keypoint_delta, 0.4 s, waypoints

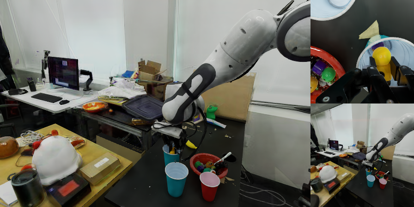R 94 512 676, 2 100 -3, -81 3 58, 27. Camera 618, 0 36 93, 100 -1 0

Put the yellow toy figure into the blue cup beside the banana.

R498513502472502520516499489
